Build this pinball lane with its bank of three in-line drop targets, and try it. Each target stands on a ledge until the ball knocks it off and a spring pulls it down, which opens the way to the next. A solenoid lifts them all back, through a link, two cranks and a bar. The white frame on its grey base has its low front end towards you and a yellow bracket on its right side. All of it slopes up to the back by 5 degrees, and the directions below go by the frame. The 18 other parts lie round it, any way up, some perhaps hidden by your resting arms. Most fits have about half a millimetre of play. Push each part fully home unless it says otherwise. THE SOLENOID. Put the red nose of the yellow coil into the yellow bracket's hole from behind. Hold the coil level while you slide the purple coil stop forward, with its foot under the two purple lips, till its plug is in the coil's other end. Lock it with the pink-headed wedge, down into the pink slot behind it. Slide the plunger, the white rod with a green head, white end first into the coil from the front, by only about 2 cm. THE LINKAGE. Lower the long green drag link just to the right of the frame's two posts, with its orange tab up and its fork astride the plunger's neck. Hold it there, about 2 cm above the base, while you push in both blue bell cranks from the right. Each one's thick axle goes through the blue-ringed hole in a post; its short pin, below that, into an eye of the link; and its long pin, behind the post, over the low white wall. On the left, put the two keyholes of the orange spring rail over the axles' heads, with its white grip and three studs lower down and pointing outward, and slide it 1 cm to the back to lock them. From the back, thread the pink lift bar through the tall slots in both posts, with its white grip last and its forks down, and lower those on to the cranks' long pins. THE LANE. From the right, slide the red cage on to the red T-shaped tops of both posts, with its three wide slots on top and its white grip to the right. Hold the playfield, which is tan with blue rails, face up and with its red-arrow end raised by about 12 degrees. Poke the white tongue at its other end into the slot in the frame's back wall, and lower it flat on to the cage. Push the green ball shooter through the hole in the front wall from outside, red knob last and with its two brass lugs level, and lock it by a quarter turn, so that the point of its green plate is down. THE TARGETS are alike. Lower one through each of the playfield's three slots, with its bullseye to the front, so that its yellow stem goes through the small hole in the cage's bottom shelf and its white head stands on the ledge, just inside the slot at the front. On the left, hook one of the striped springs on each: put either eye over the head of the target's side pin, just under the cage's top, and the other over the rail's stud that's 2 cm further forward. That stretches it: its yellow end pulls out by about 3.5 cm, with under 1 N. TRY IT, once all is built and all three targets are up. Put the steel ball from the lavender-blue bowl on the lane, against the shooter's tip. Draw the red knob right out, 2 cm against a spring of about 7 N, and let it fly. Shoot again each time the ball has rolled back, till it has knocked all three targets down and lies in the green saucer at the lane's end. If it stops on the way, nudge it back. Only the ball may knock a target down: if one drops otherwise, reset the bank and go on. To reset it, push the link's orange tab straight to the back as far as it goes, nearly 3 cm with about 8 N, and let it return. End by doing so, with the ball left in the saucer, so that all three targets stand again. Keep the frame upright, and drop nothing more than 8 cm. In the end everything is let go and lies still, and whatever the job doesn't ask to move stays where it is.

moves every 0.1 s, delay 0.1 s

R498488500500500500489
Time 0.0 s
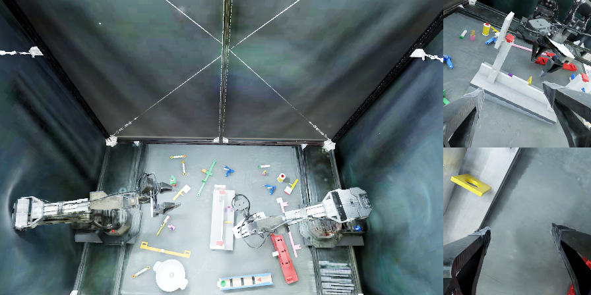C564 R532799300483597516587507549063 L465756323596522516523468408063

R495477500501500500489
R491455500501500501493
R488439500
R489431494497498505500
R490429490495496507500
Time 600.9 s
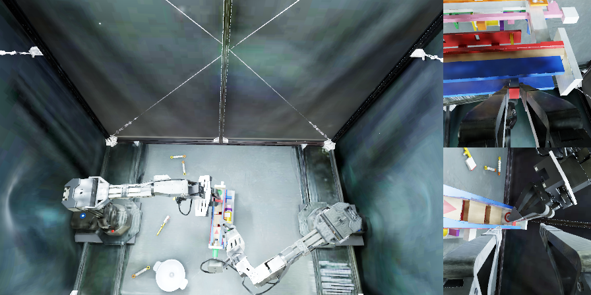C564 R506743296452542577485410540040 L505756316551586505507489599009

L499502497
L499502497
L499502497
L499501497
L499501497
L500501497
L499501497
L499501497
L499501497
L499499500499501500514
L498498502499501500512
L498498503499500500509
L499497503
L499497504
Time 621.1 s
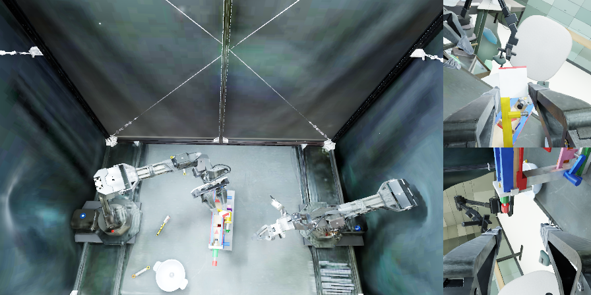C564 R533751282407532481532595503040 L509738302543510410419461457029

R479469502484514505500 L502489499500500496490
R480469501483514504500 L502489499500500497490
R482473502483514501500 L502489499500500497490
R484476503483514499500 L502489498500500497490
R486483503483513496500 L502489498499500497490
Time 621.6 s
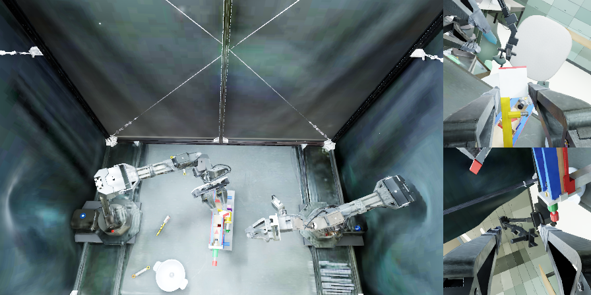C564 R526737285403522494523594475040 L509738302543510410419461457029

R488488502483513494500 L501489498499500497490
R490493503483512492500 L501489498499500497490
R491496502483511491500 L501489498500500497490
R491499504483511490500 L501489498500500497490
R491501506483510489500 L501489498499501497490
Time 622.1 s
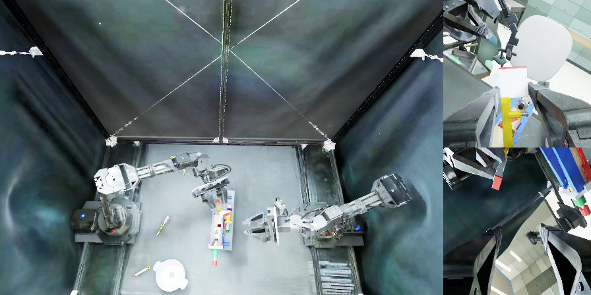C564 R523730289404529506521581446040 L509738302543510410419461457029

R491501511485509490500 L501489498499501497490
R490500515487509492500 L501489498499501497490
R490500515489508494500 L502489498500500497490
R491500511492505495500 L502489498500500497490
R491501508494504496500 L502489498500500497490
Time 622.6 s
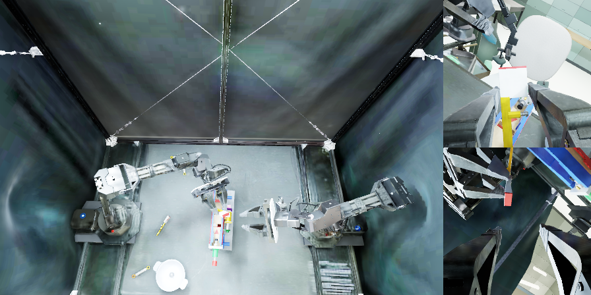C564 R521728295409540511519565426040 L509738302543510410418461457029

R492502507495503497500 L502489498500500497490
R492503505496502497500 L502489498500500497490
R493503503497501497500 L501489498499500497490
R493503503498501498500 L501489498499501497490
R493502503498501498500 L501489498499501497490
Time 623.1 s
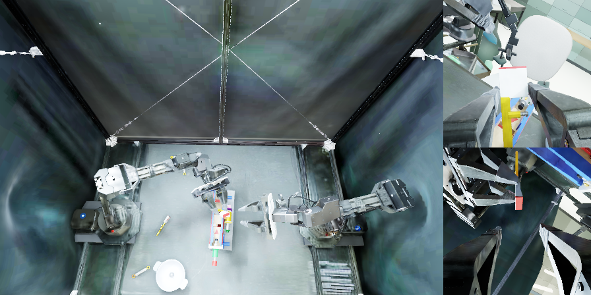C564 R520726298411543512517558420040 L509738302543510410419461457029

R493502504497501498500 L501489498499500497490
R493502502498501498500 L502489499500500497490
R493504501 L502489499500500497490
R494506498 L502489498500500497490
R494506498 L502489498500500497490
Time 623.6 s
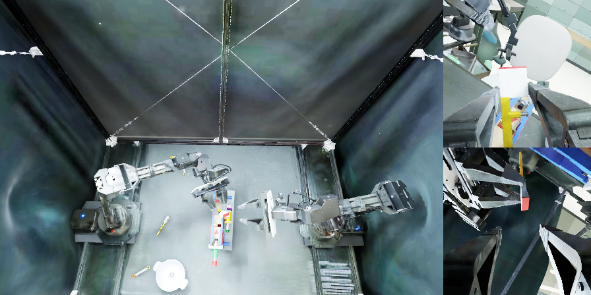C564 R519725300411544513515555418040 L509738302543510410419461457029

R495505498 L501489498499500497490
R495505498 L501489498499501497490
R495505498 L501489498499501497490
R494505498 L501489498499500497490
R494505498 L502489499500500497490
R495505498 L502489499500500497490
R495505498 L502489498500500497490
R494505498 L502489498499500497490
R495505498 L501489498499500497490
R494505498 L501489498500500497490
R487512500501498499500 L501489498500500497490
R480518501502498499500 L502489498499500497490
R483518502 L501488498499501496490
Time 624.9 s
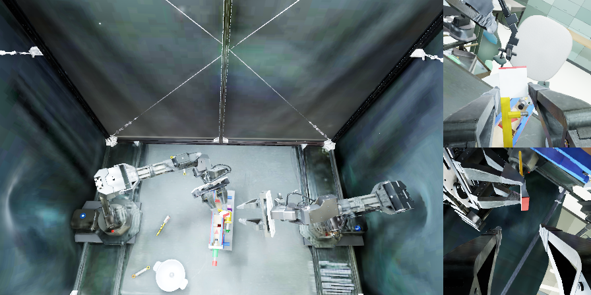C564 R517726301410543512515555418040 L509738302543510410419461457029

R484519501502498499500 L501489498499501497490
R484520500501498498500 L501489498499500497490
R485521501501498498500 L502489499500500497490
R487519501501499497500 L502489499500500497490
R488518500501499497500 L502489498500500497490
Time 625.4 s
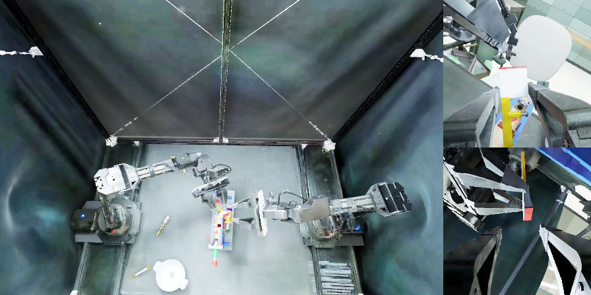C564 R512729301410541511515556418040 L509738302543510410418461457029

R489517500501499497500 L502489498499500497490
R490514500 L501489498499500497490
R490512500 L501489498499500497490
R490512500 L501489498499500497490
R489511500 L501489498500500497490
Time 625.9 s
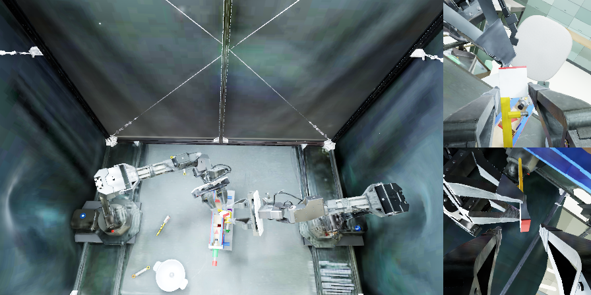C564 R509732302410543511517556419040 L509738302543510410419461457029

R491508500 L501489498500500497490
R493507500 L501489498499500497490
R494505500 L501489498499501497490
R495504499 L501489498499501497490
R495505499 L501489498499500497490
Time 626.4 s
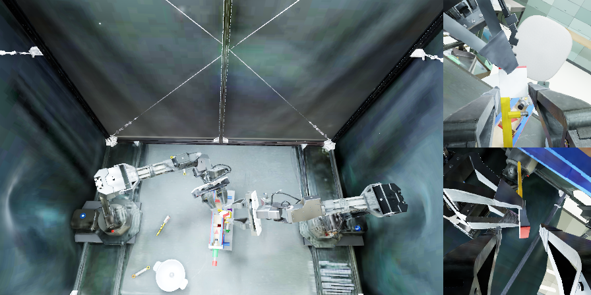C564 R508734302410543511517556419040 L509738302543510410419461457029

R495505499 L502489499500500497490
R495505499 L502489499500500497490
R495505499 L502489498500500497490
R495505499 L502489498500500497490
R495505499 L501489498499500497490
R495505499 L501489498499501497490
R496504499 L501489498499501497490
R498502499 L501489498499500497490
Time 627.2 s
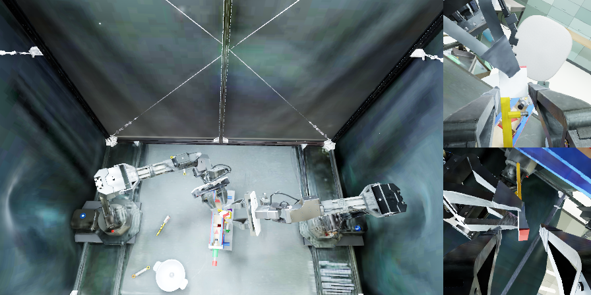C564 R507735302411544511517556419040 L509738302543510410418461457029

L502489499500500497490
L502489499500500497490
L502489498500500497490
L502489498499500497490
L501489498499500497490
L501489498499500497490
L501489498499500497490
L501489498500500497490
L501489498500500497490
L501490498
L501491498
L501490499
L501491499
L501492499
L500492499
L500492499
L500492499
L500492499
R500501501501500500460 L500492499
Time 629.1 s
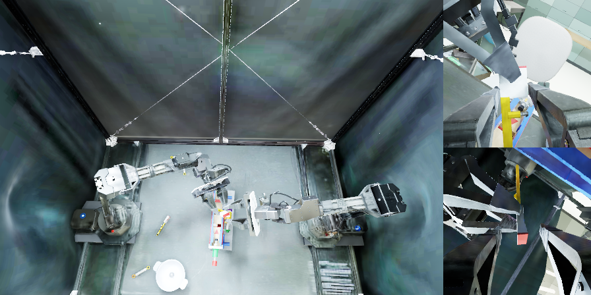C564 R507735302411544511518556419040 L510737302543509410418462457029

R500500500501500500460 L500492499
R500500500500500500475 L500492499
R500501500499500500492 L500493499
R500501500499500500492 L500493499
R500501501499500500492 L500493499
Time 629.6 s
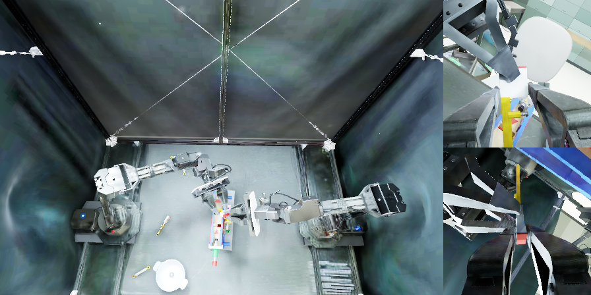C564 R507735302411544511518557420009 L510737302543509410418462457029

L500493499
L500493499
L501493499
L500493499
L501493499
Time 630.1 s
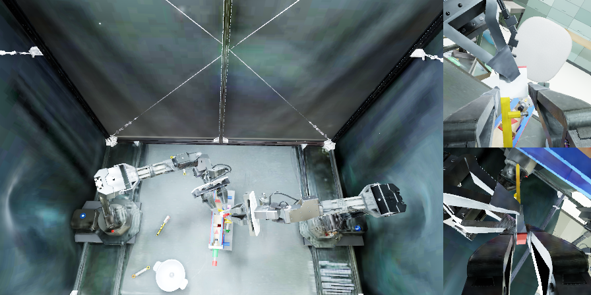C564 R507735302411544510518557420009 L510737302543509410418462457029

L500493499
L500493499
L500493499
L500493499
L500493499
L500494499
L500495499
L500495499
L500495499
L500495499
L500495499
L500495499
L500495499
L500496499
R500502500 L500496499
R500502500 L500496499
L500496499
R500502499 L500496499499501499514
R500502499 L500496499499501499512
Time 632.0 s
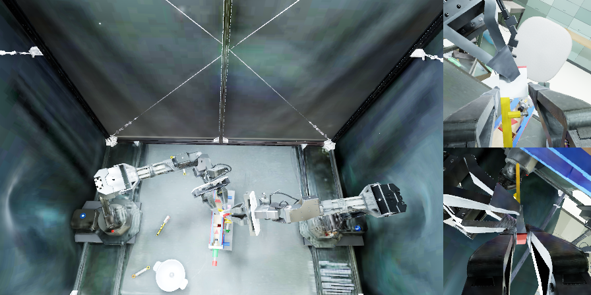C564 R507734302410543510518556419009 L510736302543509410418463457030

L500497499499500499510
L500502500
L499505501
L499504501
L499504501
L499504501
L499504501
L499504501
L499504501
L499504501
L499504501
L499505501
L499505501
L499505501
L499505501
L499505501
L499505501
L499505501
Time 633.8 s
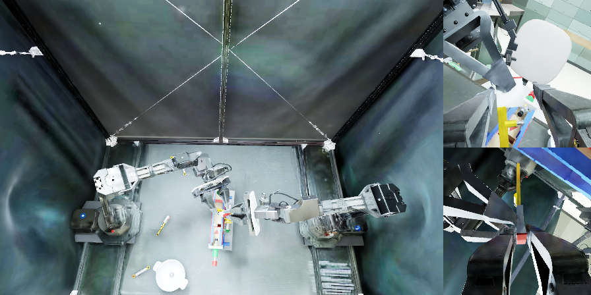C564 R507735302411544511518556419009 L510734301543507410417464457040

L499504500
L500503500
L500503501
L500503501
L500503501
L500503501
L499502500
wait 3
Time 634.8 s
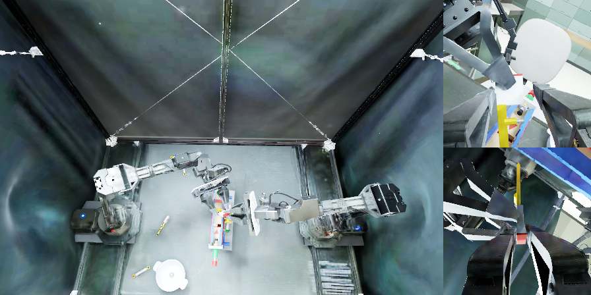C564 R507735302411544511518556419009 L510735301543508410417464457040

hold
L496500510
L491499520
L486497528501499500500
L484496531
L479496524504495499500
L474496515506492499500
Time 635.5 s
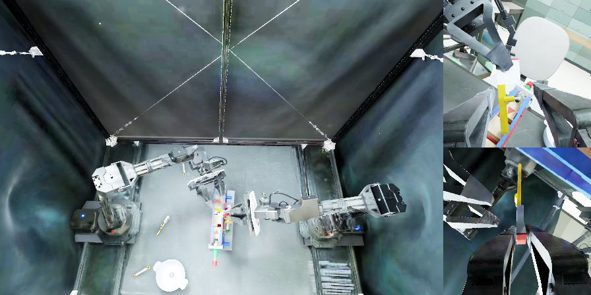C564 R507735302411544511518556419009 L505735309544509410418464456040

L467500505508489499500
L463505500509487499500
L474506500507490500500
R497497504499503499493 L474511499507491501500
R495494507498505498493 L471516497508490501500
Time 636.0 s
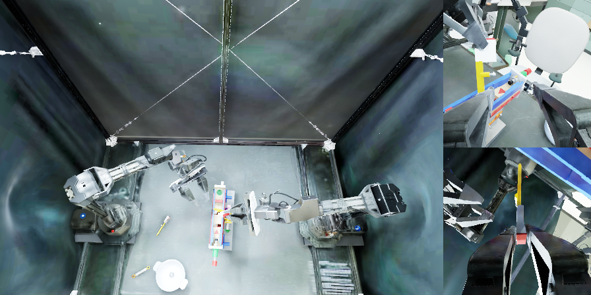C564 R507735302411544511518556419009 L491734310556518419424471441040

R493492507498506497493 L472516498508490500500
R490488509495508496493 L473520496509489500500
R488485512493511494493 L473525493511487499500
R490487510494509495493 L481521495508489500500
R491487509493509494493 L489521495509489498500
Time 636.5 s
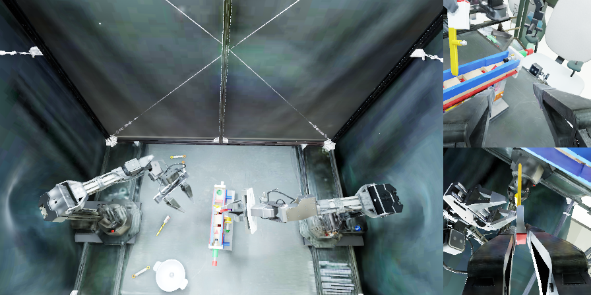C564 R504731306416552518511549414009 L477741307569528434435485426040

R490487510492511492493 L494523494511487497500
R491489509490512490493 L499522492513486495500
R493492507488512489493 L504519491513485494500
R495497504487511488493 L508513494511485494500
R496501502487511488493 L510509495510485494500
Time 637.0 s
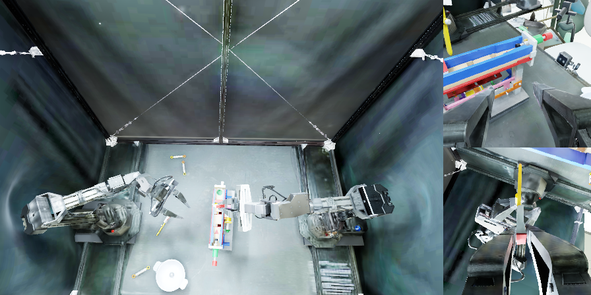C564 R502729308429567522504534406009 L476747304584532456452509413040

R497506499488510488493 L511506498509485495500
R497508498489509489493 L510505498508485495500
R499507498490507490493 L508504498506485497500
R499506498491507492493 L507504498505485499500
R499503498493505494493 L504505498505486501500
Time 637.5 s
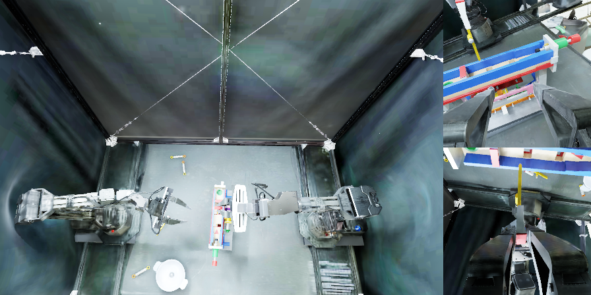C564 R502733307443580518498521402009 L478745302594527478471524407040

R499503499494504495493 L502506498504486502500
R499500500496503497493 L499509499505486504500
R499499502 L497511499505486506500
R499497502 L495514500506486508500
R499497502 L494513500507486510500
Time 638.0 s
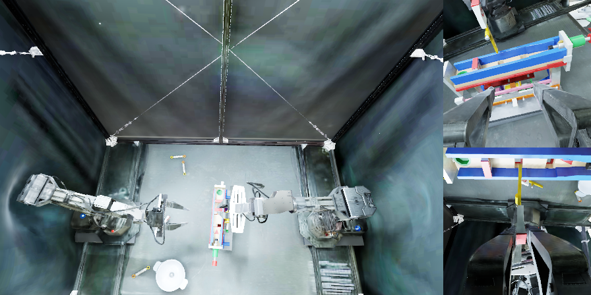C564 R502735306449585516495515401008 L476746301596529499490531406040

R499497503 L495510500510486510500
R498497502 L495506499511486511500
R498497502 L499502497513485511500
R498497502 L502498495514485510500
R499496502 L511493492515484508500
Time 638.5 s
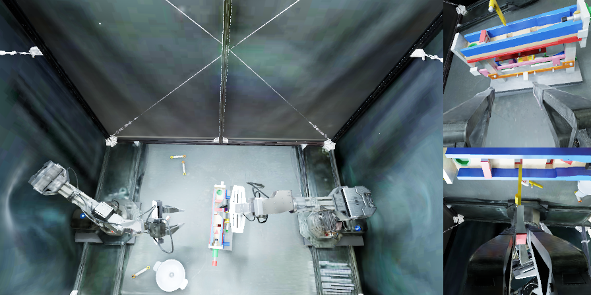C564 R502735306449585516495515401008 L472749301587542524504544410040

R499496502 L518487489516484506500
R499497503 L529487486516485503500
R499498503 L537487485516486501500
R499498503 L529491489511491499500
R499498501 L527494488509492498500
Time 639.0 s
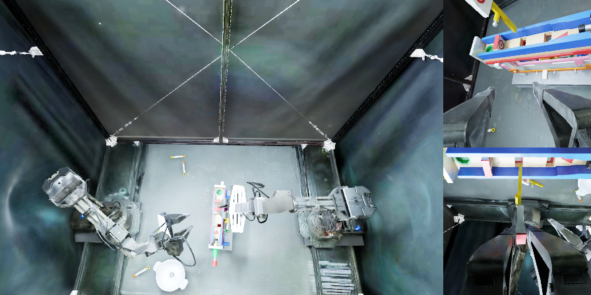C564 R502735306449585516494515401008 L481745297575540553518564425040

R499498501 L528495488509492498500
R500499501 L528495487509492498500
L525497489508493497500
L521498491507494497500
L518499492506495497500
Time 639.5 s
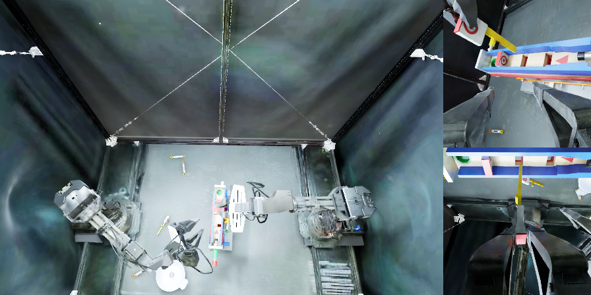C564 R502735306449585516494515401008 L489744293569534563525571434040

L516498492505496497500
L513498494504497497500
L511498495503498497500
L511498495503498497500
L511498494503498497500
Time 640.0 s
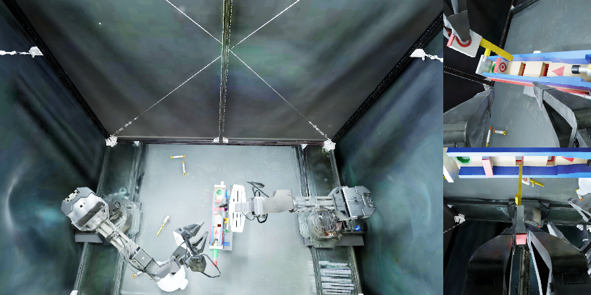C564 R502735306449585516494514401008 L493745291567531568528574439040

L511499494503497497500
L510499495503498497500
L508498496502499497500
L507497497502499497500
L506497498501499497500
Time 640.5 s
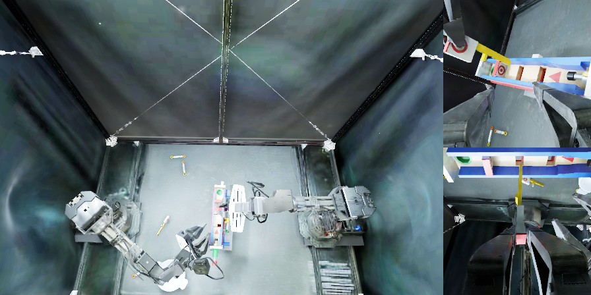C564 R502735306449585516494514401008 L495745290565529570529576441040

L505497498501500497500
L505498498501500497500
L505498498501500497500
L505497498501500497500
L504498499501500497500
L504498498501500497500
L504497499501499497500
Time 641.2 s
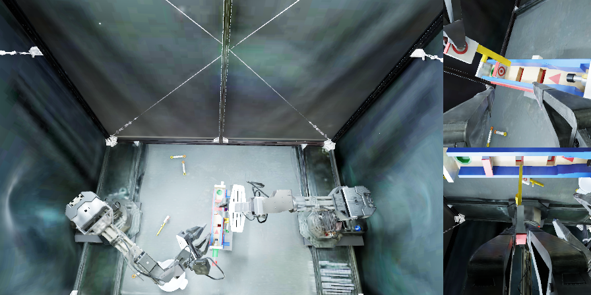C564 R502735306449585516494514401008 L495745290565529570530575441040

L504498499
L504498499
L504498498
L504498498
R499502501502500500493 L505498498
R499504502503500500493 L505499499
R498507502504500499493 L505499498
R499507501503500499493 L505499498
R500508498 L504498498
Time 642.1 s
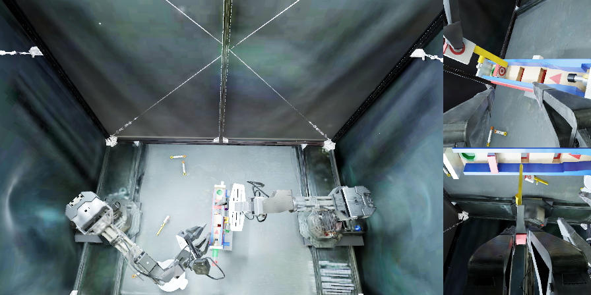C564 R501734308448584518492517402008 L495745290565528570530575442040

R500509497 L504498498
R500509496 L504498498
R500508497 L504498498
R500508497 L505498498
R500507497 L504498499
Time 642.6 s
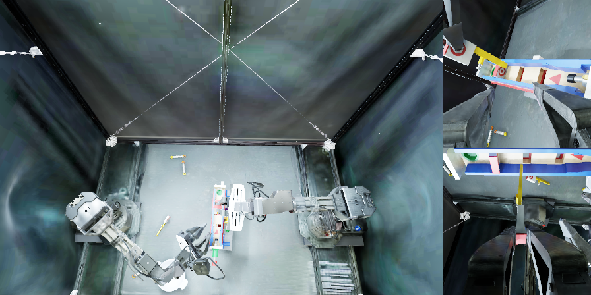C564 R501734308448583519492518402008 L495745290565528571531575442040

R500507498 L503498499
R500506498 L502498499
R500506498 L502499499
R500506498 L502499499
R500506498 L502499500
R500506498 L502499499
R500506498 L502499499
R500506498 L502498499
R500506498 L502499499
R500506498
R500504498
R500502498
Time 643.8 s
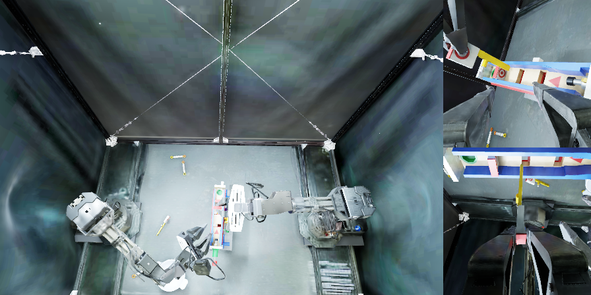C564 R501736308449584519493518402008 L496745290565527571531575442040

hold
hold
hold
hold
hold
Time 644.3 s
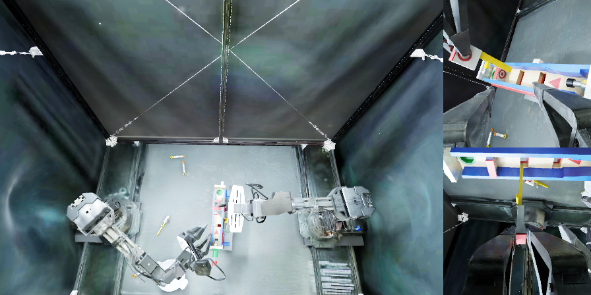C564 R501736307449584519493518402008 L496745289566526571532575442040

R501504501
R501507501
R501505500
R501503501500500500493
R502503501
R501504501
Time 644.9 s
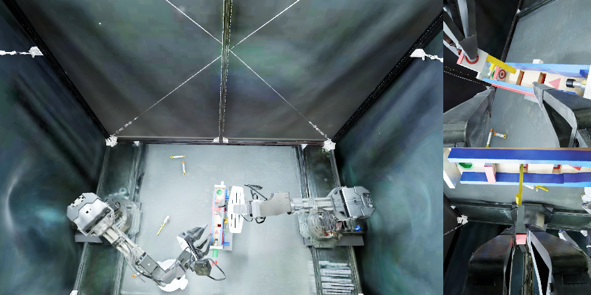C564 R501739307450585519494519402008 L496745289566526571532575442040

R501504501
R501504501
R501503502
R502500501
R502497502
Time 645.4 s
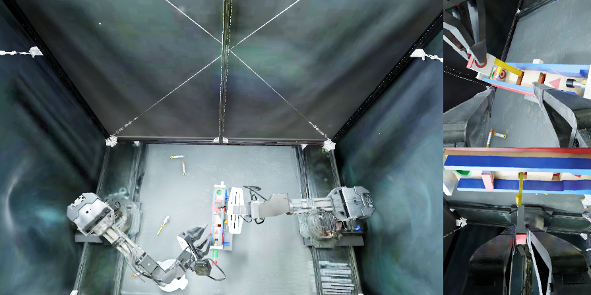C564 R501742307451585519494519402008 L496745289566526571532575442040

R501497502
R502495502
R502495502
R502495502
R501496501
R501495502
R501494501
R501494501
R501494501
R502495501
R502495501
R501495502501500501493
R502496502
R502497501
R502497500
R501496500
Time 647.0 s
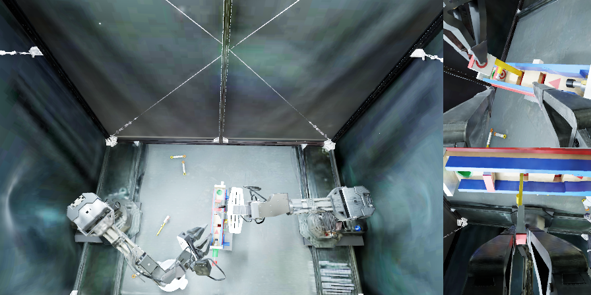C564 R501742308451585520494519402008 L496745289566526571532575442040

R502496501
R501496500
R501496500
R501496500
R501496500
R501496500
R501496500
R501497501
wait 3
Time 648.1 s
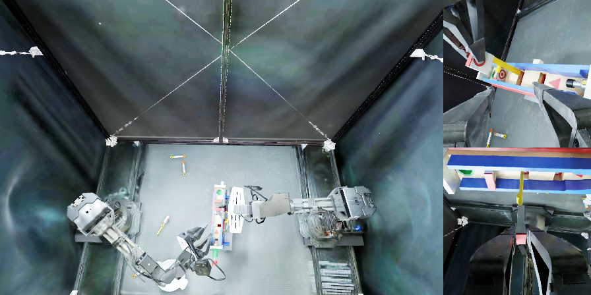C564 R501741308450584520494519402008 L496745289566526571532575442040

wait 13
R500503500
R500505500
R501507501
R502509501501500499493
R502509501
R502509501
R501506500
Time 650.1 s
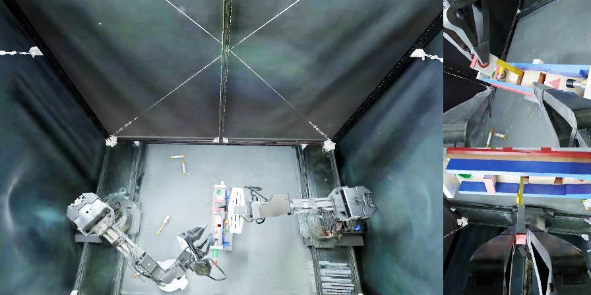C564 R502744308450584520494520402008 L496745289566526571532575442040

R501504500
R501503500
R501504500
R501503500
R501502500
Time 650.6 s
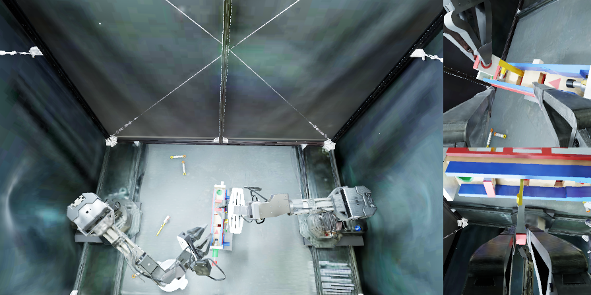C564 R502744308450584520494520402008 L496745289566526571532575442040

R500502499
R500502499
R500502499
R500502499
R500502499
R501502499
hold
R501503500
R501505500
R501507500
R501507500
R501505500
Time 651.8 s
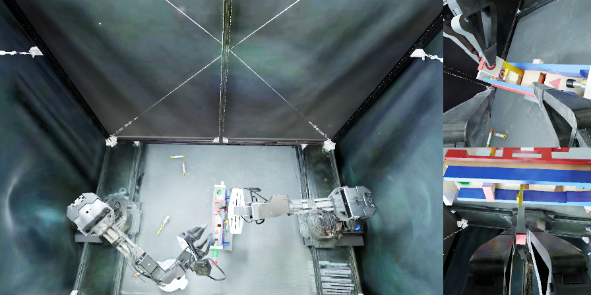C564 R502746308450584521494520402008 L496745289566526571532575442040

R501503500
hold
hold
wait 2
R501503500
R501504500
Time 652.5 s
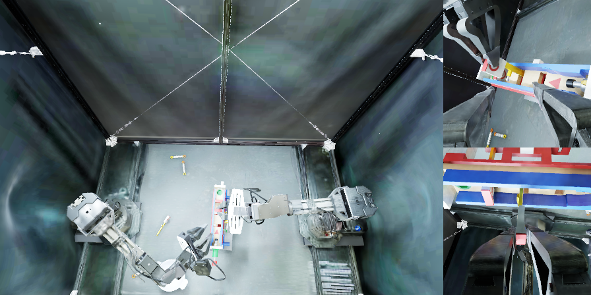C564 R502748308450584521494520402008 L496745289566526571532575442040

R501507500
R501507500
R500507500
R500507500
R500508500
